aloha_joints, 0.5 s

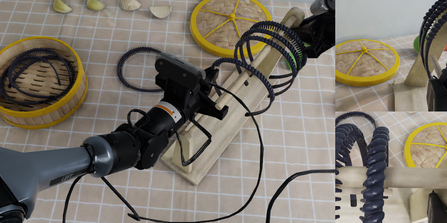R joints -4 126 -118 50 66 -77, 544 -187 194, 42 67 -62, 86 -52 2, 11. L joints -41 108 -62 -20 -33 9, 434 -32 173, 84 -50 -20, -49 -87 9, 3. Camera 6 0 753, 50 6 -86, 12 -99 0
[-0.712, 1.887, -1.082, -0.342, -0.578, 0.165, 0.03, -0.072, 2.200, -2.065, 0.871, 1.156, -1.342, 0.11]

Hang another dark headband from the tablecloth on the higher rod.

[-0.697, 2.004, -1.251, -0.335, -0.529, 0.152, 0.00, -0.072, 2.200, -2.065, 0.871, 1.156, -1.342, 0.06]
